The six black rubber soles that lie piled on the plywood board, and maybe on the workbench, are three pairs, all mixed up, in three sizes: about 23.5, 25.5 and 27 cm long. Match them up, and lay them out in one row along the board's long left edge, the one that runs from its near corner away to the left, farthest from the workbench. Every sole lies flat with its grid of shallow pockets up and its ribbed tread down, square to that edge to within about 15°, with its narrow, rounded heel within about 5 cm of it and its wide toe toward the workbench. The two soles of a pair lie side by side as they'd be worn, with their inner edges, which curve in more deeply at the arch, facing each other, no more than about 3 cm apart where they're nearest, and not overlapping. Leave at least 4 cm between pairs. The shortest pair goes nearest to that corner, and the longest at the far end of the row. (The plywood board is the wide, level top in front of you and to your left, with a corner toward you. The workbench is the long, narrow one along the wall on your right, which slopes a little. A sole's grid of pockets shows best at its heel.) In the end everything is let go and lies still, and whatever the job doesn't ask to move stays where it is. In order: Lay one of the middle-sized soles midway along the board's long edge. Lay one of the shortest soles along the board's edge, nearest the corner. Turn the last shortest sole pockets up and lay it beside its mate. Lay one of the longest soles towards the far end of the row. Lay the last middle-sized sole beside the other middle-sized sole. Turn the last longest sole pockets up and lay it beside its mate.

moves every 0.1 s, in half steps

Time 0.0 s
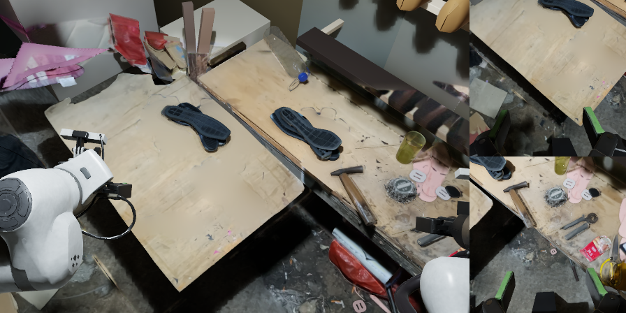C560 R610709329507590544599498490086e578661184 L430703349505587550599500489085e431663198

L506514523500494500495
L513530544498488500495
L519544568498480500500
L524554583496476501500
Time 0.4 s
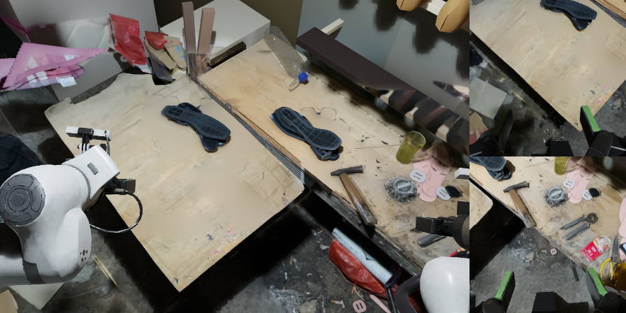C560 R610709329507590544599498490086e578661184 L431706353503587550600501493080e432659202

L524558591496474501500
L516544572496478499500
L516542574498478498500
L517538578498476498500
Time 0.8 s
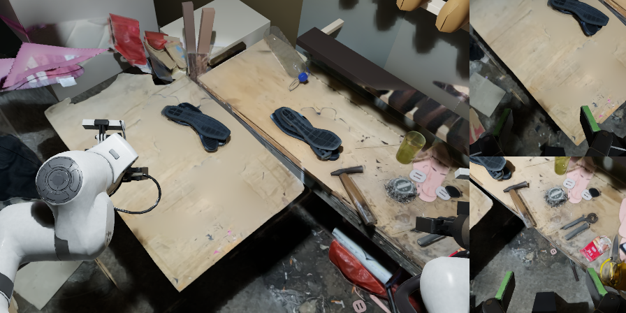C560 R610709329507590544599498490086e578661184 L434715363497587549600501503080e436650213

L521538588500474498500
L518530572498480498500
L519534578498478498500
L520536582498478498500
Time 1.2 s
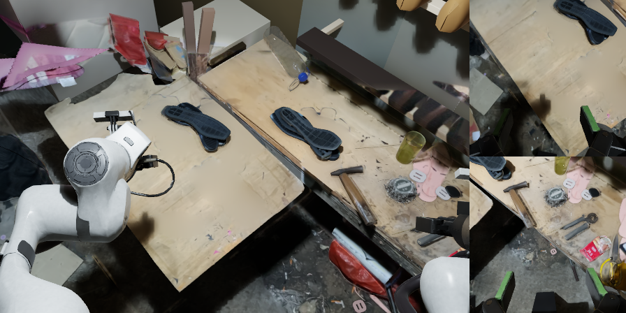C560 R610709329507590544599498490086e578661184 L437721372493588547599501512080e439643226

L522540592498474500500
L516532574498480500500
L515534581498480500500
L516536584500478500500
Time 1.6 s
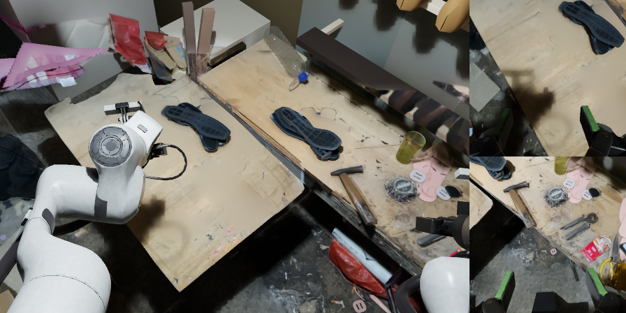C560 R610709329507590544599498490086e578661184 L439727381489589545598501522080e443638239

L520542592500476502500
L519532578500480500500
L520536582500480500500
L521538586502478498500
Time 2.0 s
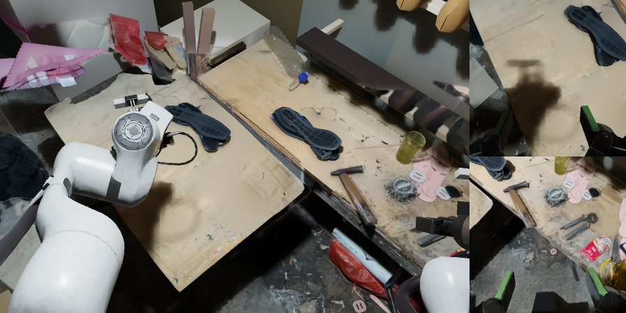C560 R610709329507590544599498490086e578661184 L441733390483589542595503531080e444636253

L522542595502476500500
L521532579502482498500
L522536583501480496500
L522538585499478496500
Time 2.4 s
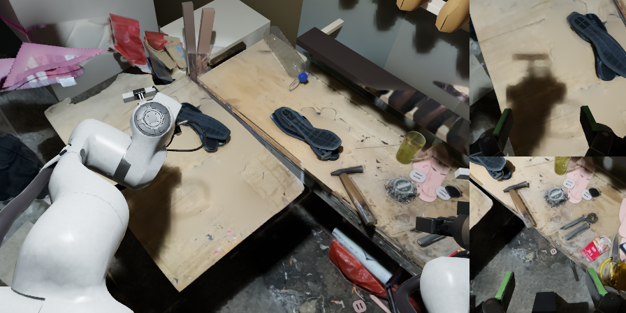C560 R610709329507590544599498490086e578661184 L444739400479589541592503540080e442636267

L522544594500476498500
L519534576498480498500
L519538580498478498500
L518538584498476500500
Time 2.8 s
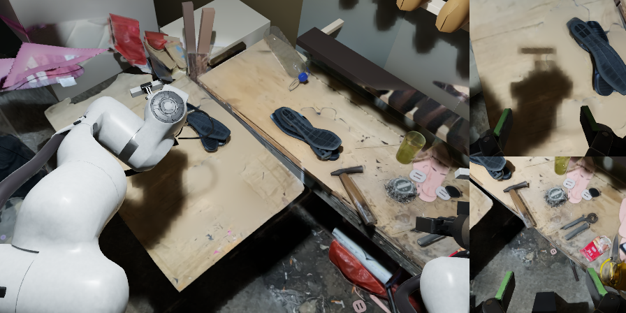C560 R610709329507590544599498490086e578661184 L447745409476589538588503548080e436639281

L522542592498474500500
L523534577500480500500
L525538579500480500500
L522542583498478500500
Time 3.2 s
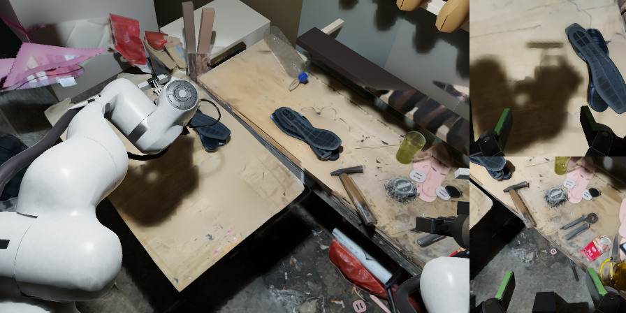C560 R610709329507590544599498490086e578661184 L450752419473590535583503555080e432644295

L522544592498474502500
L517534578500478502500
L518540582500478502500
L516542584500476502500
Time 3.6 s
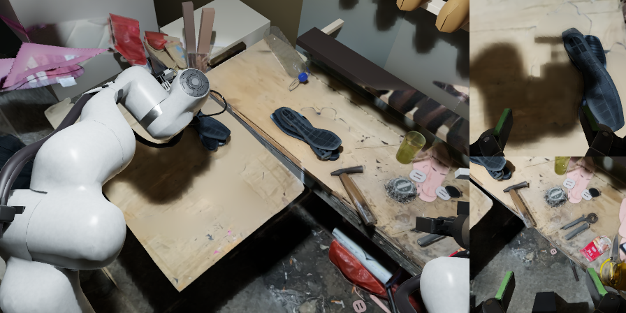C560 R610709329507590544599498490086e578661184 L453758428471590531578504563080e431651307

L516544593501474504500
L515534579501480504500
L516538582501478504500
L516540584501476504500
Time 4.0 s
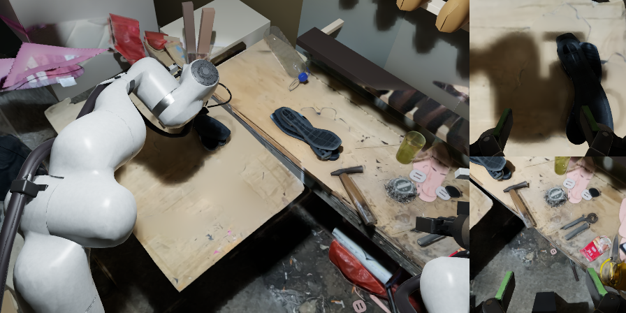C560 R610709329507590544599498490086e578661184 L455764437468591527571504570080e433660317

L516542595501474504500
L515534579501480504500
L513542579501480504500
L509550580501478504500
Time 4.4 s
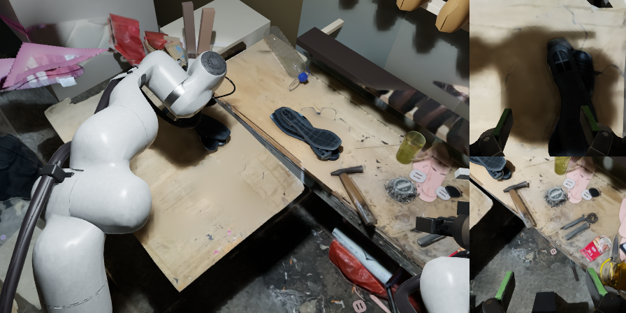C560 R610709329507590544599498490086e578661184 L457771446465591523565505576080e436671327

L508552582501476504500
L508544572501480504500
L503544558501484504500
L497540545500488502500
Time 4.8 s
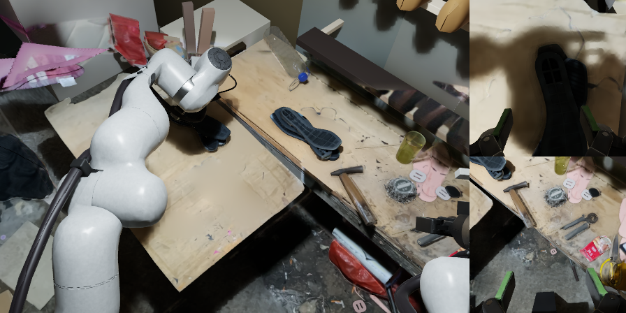C560 R610709329507590544599498490086e578661184 L458779454463591520560507580080e441684333

L491534536502490502500
L490528531502492502500
L490522524500494502500
L494516522500494502500
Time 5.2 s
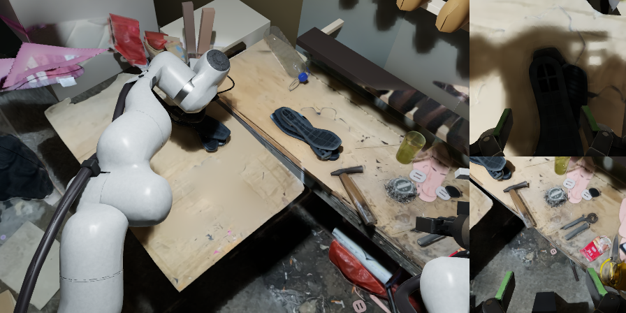C560 R610709329507590544599498490086e578661184 L456784457462591520557506582080e442691336

L496512519
L497510515
L496508513
L496508513
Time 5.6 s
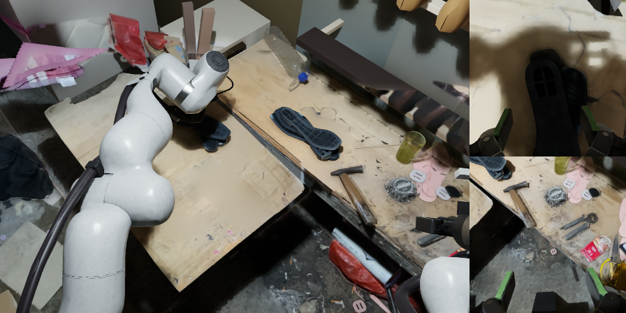C560 R610709329507590544599498490086e578661184 L456787459462591519557506582080e442694337

L498504511
L498498509
L499494506
L499492506
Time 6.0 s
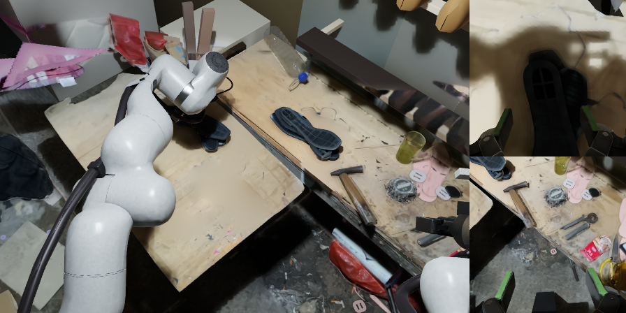C560 R610709329507590544599498490086e578661184 L455788460462591519556506583080e443696337

L499492504
L501492504
L501494504
L502496502
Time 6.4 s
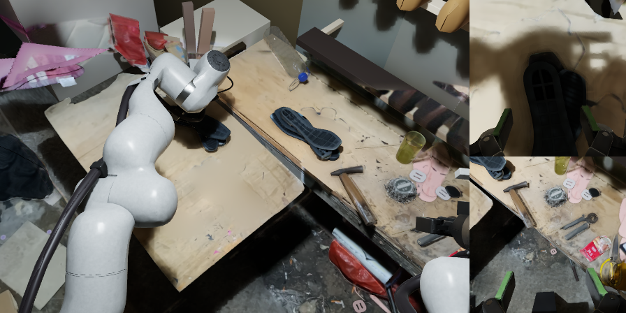C560 R610709329507590544599498490086e578661184 L455787460461590519556506583080e443696337

hold
hold
hold
hold
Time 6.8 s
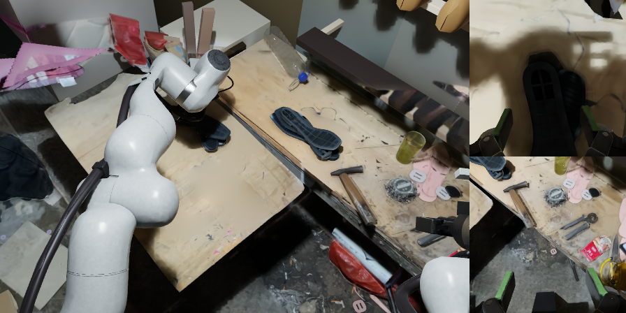C560 R610709329507590544599498490086e578661184 L455787460461590519556507583080e444697338

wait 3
L492514502
L484526503502500500500
L481536506
L483534507
L488530512506500497500
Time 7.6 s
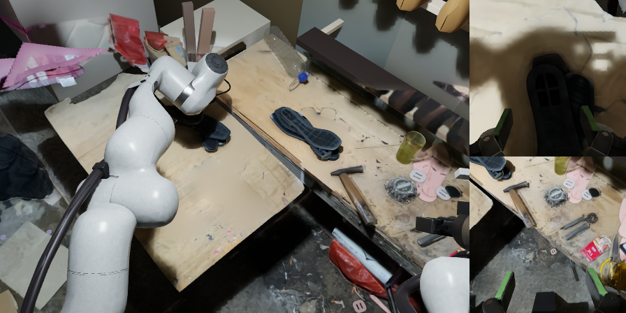C560 R610709329507590544599498490086e578661184 L452791460460590517555509583080e443699338

L493526516506500497500
L495522517507502497500
L495520517507502497500
L495520517506502497500
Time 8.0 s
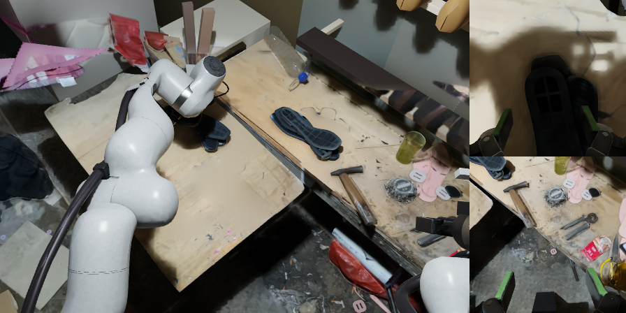C560 R610709329507590544599498490086e578661184 L451794460460590518555508583080e443701338

L493520516506500497500
L497518517506502497500
L499514515506502497500
L501508514506502497500
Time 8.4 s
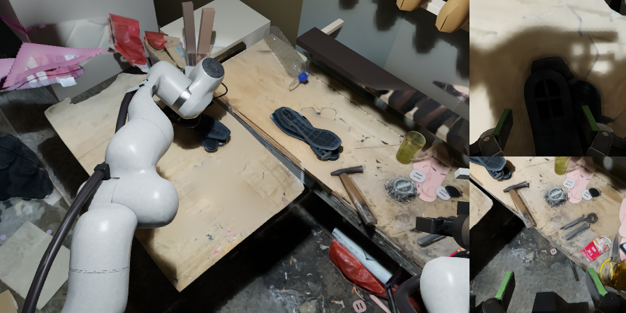C560 R610709329507590544599498490086e578661184 L450797460460590517555508583080e443702339

L503504514506502497500
L503502514506502497500
L502502512506502497500
L500504510
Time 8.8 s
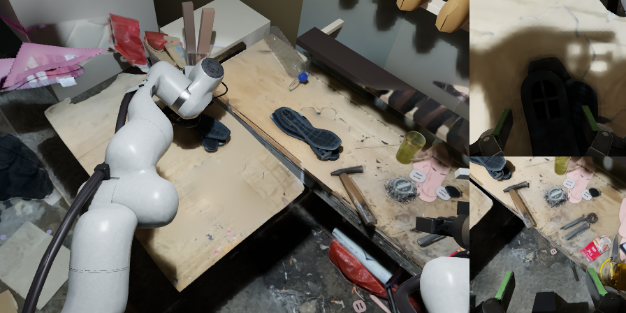C560 R610709329507590544599498490086e578661184 L451797462461590519555506583080e443702339

L499504506
hold
hold
hold
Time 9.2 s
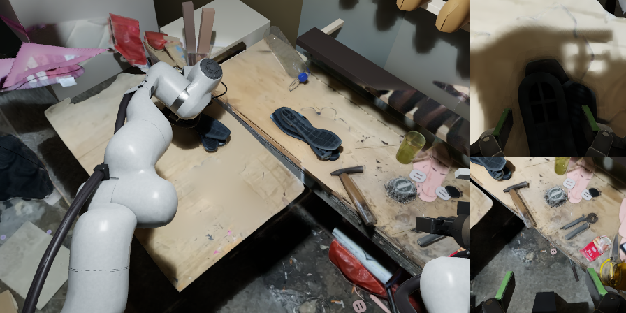C560 R610709329507590544599498490086e578661184 L450797462462590520556505583080e442703339

hold
hold
L500498498500500502460
L500498498500500502460
L500498498500500502460
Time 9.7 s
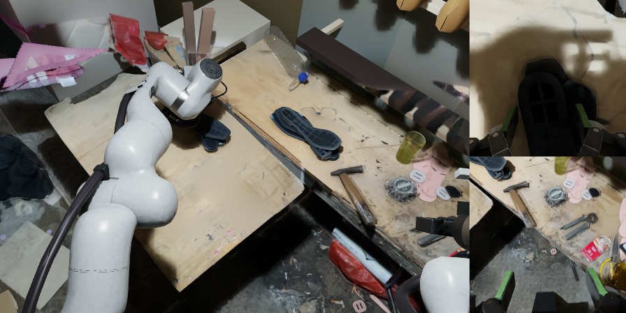C560 R610709329507590544599498490086e578661184 L450797462462590520556505583068e442703339

L500498498500500502460
L500498498500500502460
L500498498500500500460
L500498498500500500460
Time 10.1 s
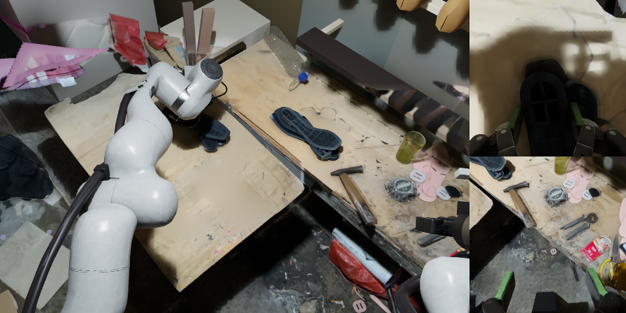C560 R610709329507590544599498490086e578661184 L450797462462590520556505583057e442703339

L500498498500500500460
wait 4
L499480494
L498460488
L498428480
L497402474
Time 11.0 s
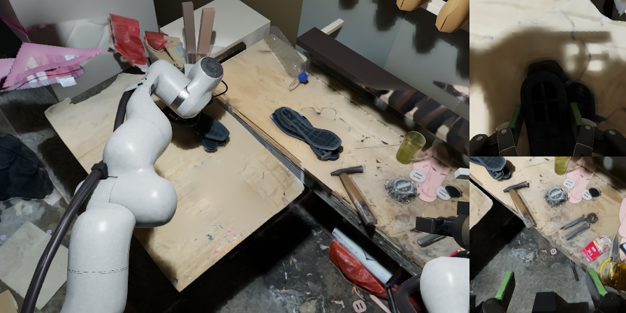C560 R610709329507590544599498490086e578661184 L450793462461590521557505582056e442699338

L496384468
L496376460
L498412460495496497490
L501448461493494497490
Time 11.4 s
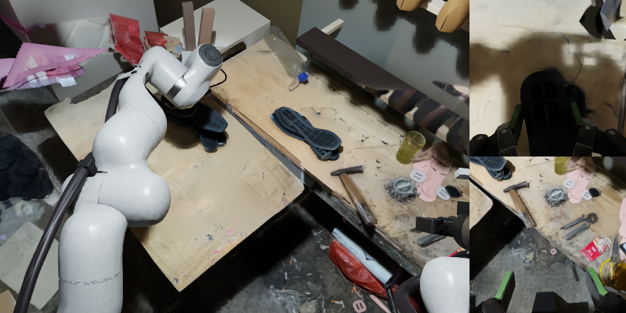C560 R610709329507590544599498490086e578661184 L450778461461589524557503582056e441688335

L501482465491494496490
L505500473493494495490
L504504477493494495490
L504500481495496495490
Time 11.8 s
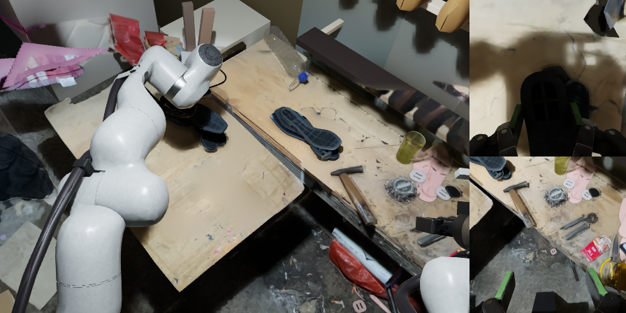C560 R610709329507590544599498490086e578661184 L449777459460589522557505582056e440685334

L504494487495496495490
L502490491
L501490496
L502496500
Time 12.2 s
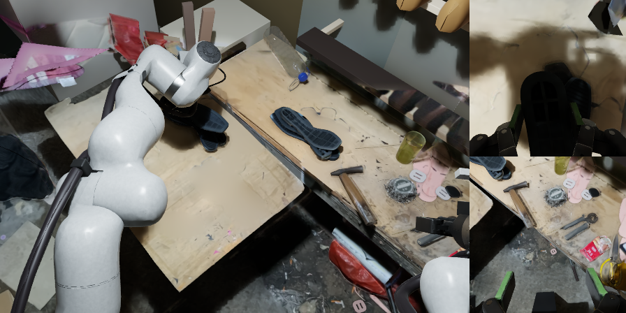C560 R610709329507590544599498490086e578661184 L450775457462590520555505583056e440684334

hold
L500504500
L500504502
hold
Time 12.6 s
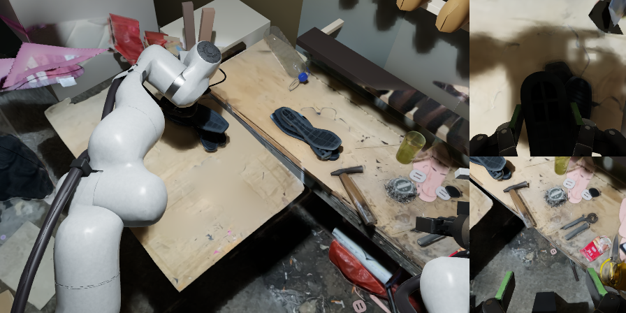C560 R610709329507590544599498490086e578661184 L450775457462590520555505583056e440684333

hold
hold
hold
hold
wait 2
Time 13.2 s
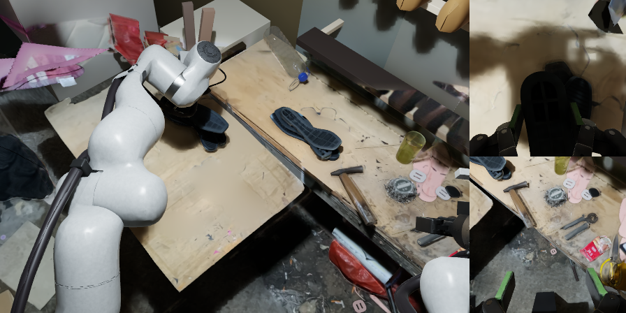C560 R610709329507590544599498490086e578661184 L450775457462590520556506583056e440684333

hold
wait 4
R488512523500496500486 L489498486502490502490
R476522547500492500486 L478494470502480502490
R465534572500486500489 L466492451503470504490
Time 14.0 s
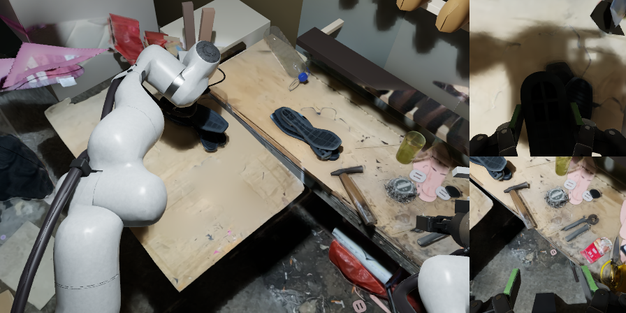C560 R609710331506590544600497491073e579659186 L449776456462590519553505585056e440683333

R455542586498484502500 L459486437503464506490
R451544595498482502500 L455480425505460507490
R462532577498486502500 L465478433505468507490
R464528578498486502500 L464476430505468507490
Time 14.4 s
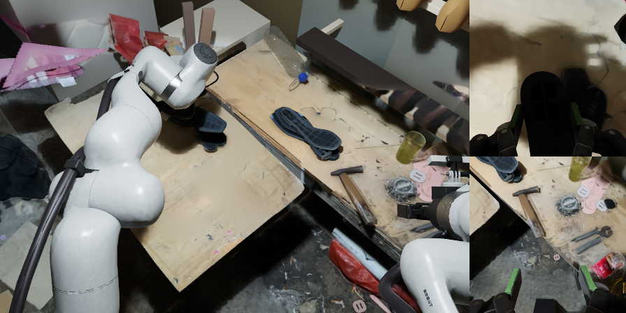C560 R603717341503590544600497498072e584651195 L444775450458590514540504592056e439679331

R463524582498484502500 L461478424503466507490
R459526591498482502500 L456478419503462507490
R466520576498484502500 L462480430503468506490
R464522580498484502500 L462482430505468507490
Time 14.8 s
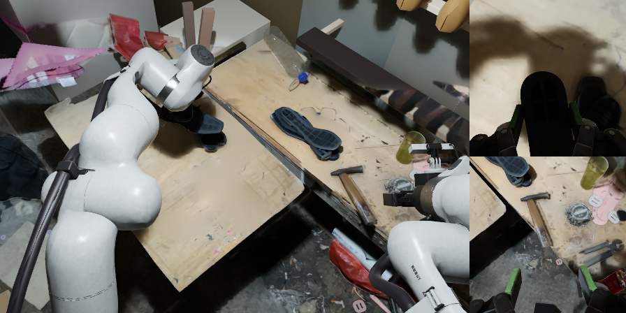C560 R598722351500590543600498504072e587644207 L440774443455589508526504596056e439674329

R463524584500484502500 L461484426505466507490
R459528593500482502500 L456484421505462507490
R468522577500486502500 L464486431505468507490
R467526582498486502500 L462486430505468507490
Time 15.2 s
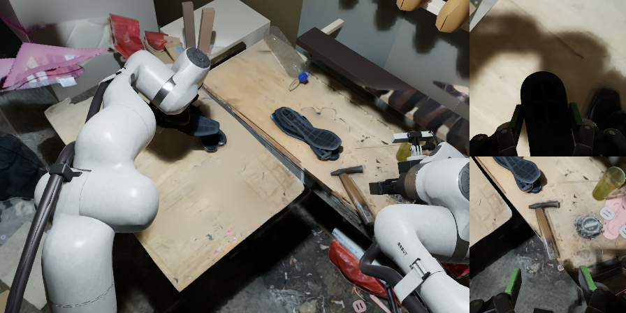C560 R593726360497591542599498511072e588639219 L436773436453588503512503599056e438670326

R468526586500486502500 L461488426505464507490
R463530595501484504500 L458490420505462507490
R470524579501486504500 L465488433505468507490
R469526583500486502500 L464490431505468507490
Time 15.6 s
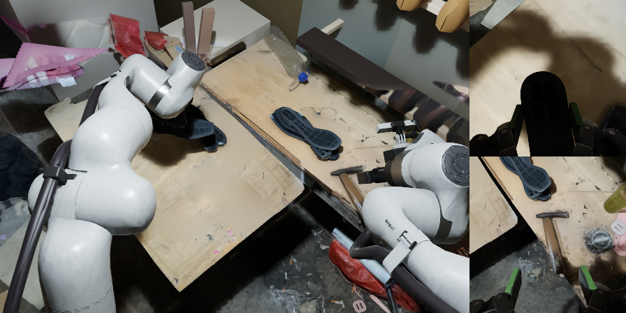C560 R588731370494591541598498517072e589636232 L431773429452588497498502600056e437667324

R468528588500484502500 L462492428505466507490
R463530595500482502500 L459496422505462507490
R471524581500486502500 L465494433505468507490
R470526585500486502500 L464496431505468507490
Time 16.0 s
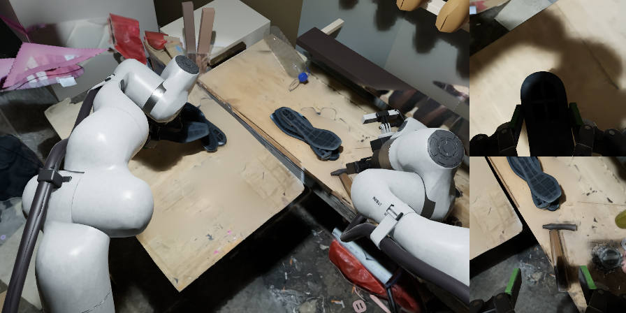C560 R583735380491591540597499524072e589635245 L427775422452587491483501599056e437665322

R468528590500486502500 L462498430505466507490
R464530597502484502500 L459500422505462507490
R471524581502486502500 L465498433505468507490
R470528585502486500500 L465500433505468507490
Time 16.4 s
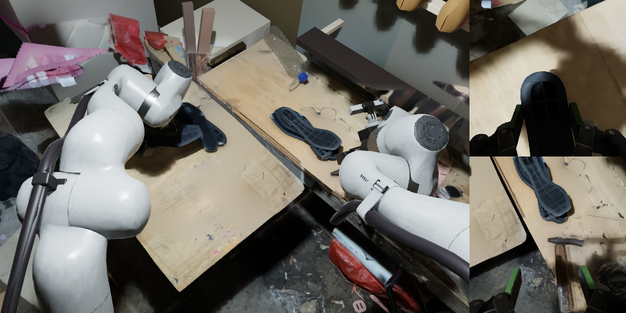C560 R578740389487591539595500530072e586636257 L423776415452587485470500595056e436663320

R468530590502486500500 L464502431505466507490
R464532597502484500500 L461504424506462509490
R471524583502488502500 L467500435505468507490
R470528585502486502500 L465502433505468507490
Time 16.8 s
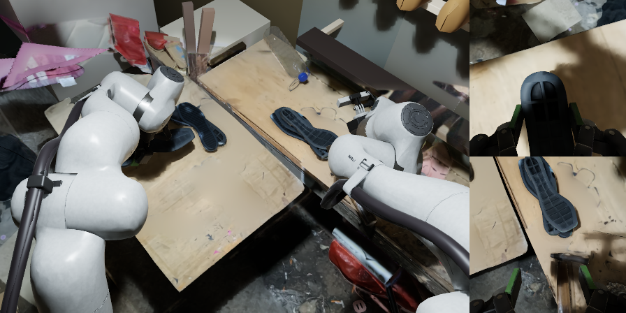C560 R574744398485591538593500536072e584639267 L419779409453586479458499591056e435662319

R466530588502486502500 L464502431506466509490
R459532595502484502500 L461504426506462509490
R464526580500486500500 L469502435505468507490
R463528582500486500500 L475524446505474507490
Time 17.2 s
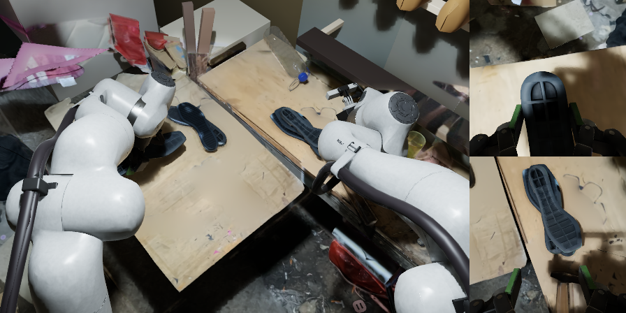C560 R569750409483591537591500542072e581644279 L414781402455585473444497583056e434661318

R461530585498484502500 L479544455505480507490
R456532590498482502500 L484566460507482507490
R466526576499486504500 L488562472507486505490
R466528580498486502500 L491556483507490505490
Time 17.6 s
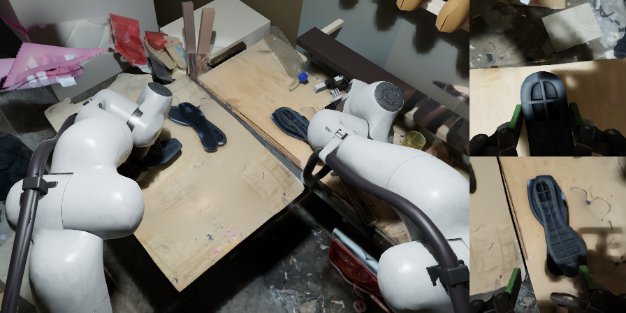C560 R564754419481591536588499548072e579649289 L412789397456585470439496579056e433662319

R465530582497484505500 L492546491507492505490
R460532591497482505500 L493542497507494505490
R468524577499486504500 L493530497507496505490e522508508
R468532579499486504500 L494530499505496505490e524510508
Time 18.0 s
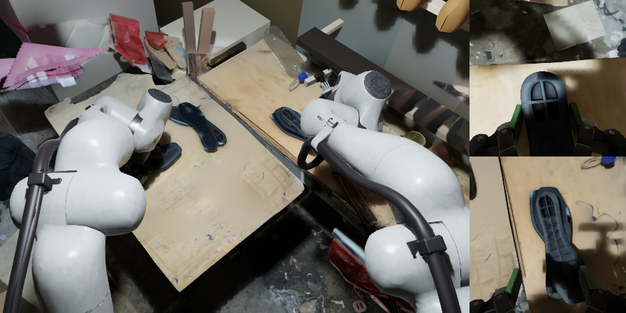C560 R559759429479592534585500553072e577657298 L412794396457585470437496578056e434664321

R464540580499486504500 L496530499505496505490
R461542581499486504500 L500532498505498503490
R467536572499488504500 L498528500505498503490
R473540560499490504500 L494518499505498503490
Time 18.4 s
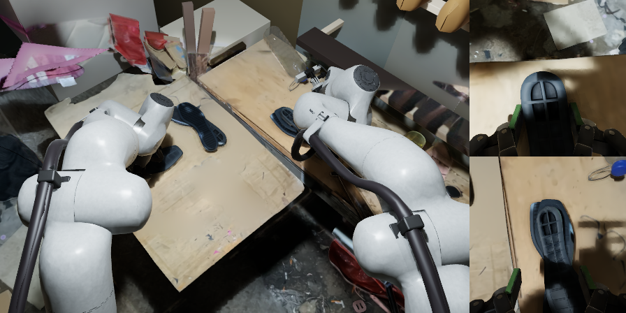C560 R555765437477592533582501557072e576665306 L412798396457585470438496578056e436666323

R479538549498492502500 L494510501505496503490
R484534542498494502500 L494504501505496503490e520500498
R484530536498494502500 L494502503505496503490e522498498
R487524529498494502500 L496502503505498505490
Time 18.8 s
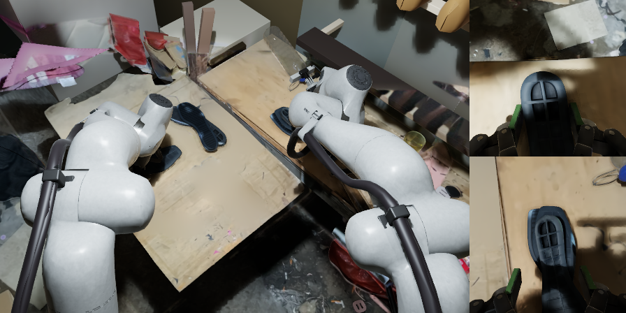C560 R552771442476592532581501558072e575672310 L412799396457585470437495577056e437666323

R488518525
R492514522 L500504498
R492512520 L497504494
R493512518 L495502495
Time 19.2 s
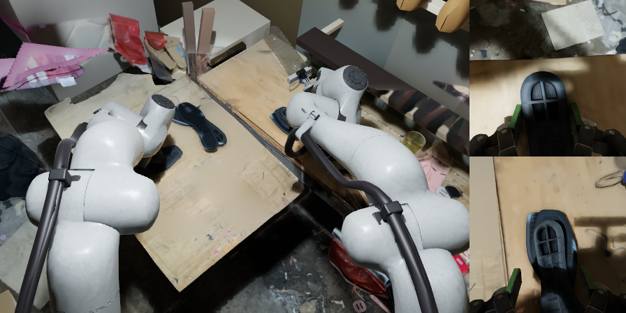C560 R551774444475592532581501559072e575675313 L412799396455585471437494578056e439667323

R493512518 L497500494
R495508515
R496502511 L504498497e511496496
R498498509 L504496497e511496496
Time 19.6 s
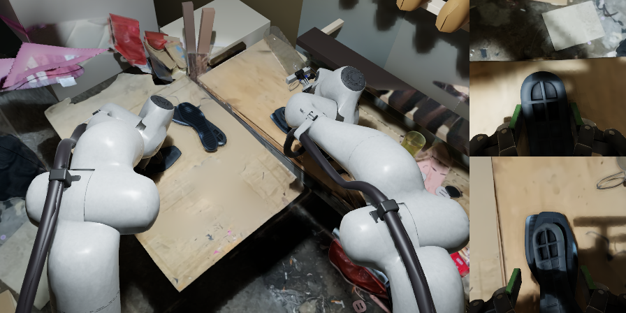C560 R550776445475592532581501559072e574677314 L411800396455585471437493577056e439667323

R497496507 L502496500
R499496506 L502496500
R499496504
R499496504
